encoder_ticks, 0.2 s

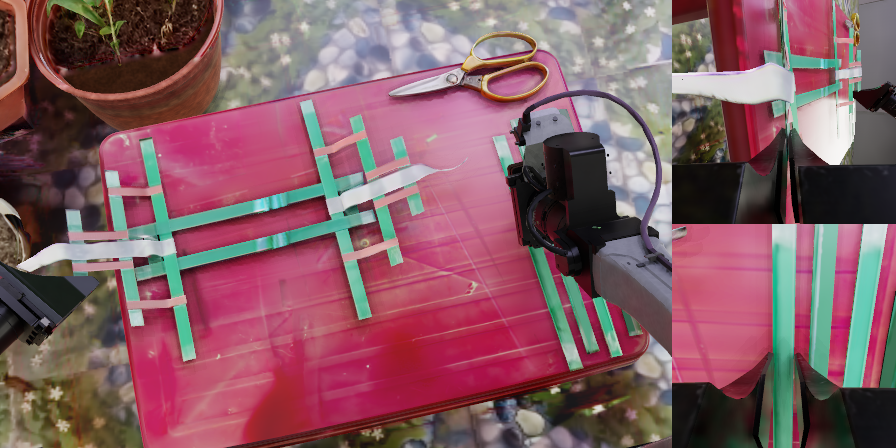R joints 11 95 43 -2 -1 -2, 346 -241 17, 56 12 -82, 23 -97 1, 16. L joints 38 84 16 15 64 -21, 252 307 57, 76 -54 -36, 9 -46 89, 2. Camera 31 8 1036, 28 0 -96, -1 -100 0
2176,3130,2534,2023,2040,2022,16,2481,3007,2229,2219,2771,1805,2

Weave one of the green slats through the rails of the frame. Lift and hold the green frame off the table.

2181,3103,2555,1972,2035,2027,0,2481,3003,2234,2204,2770,1807,0
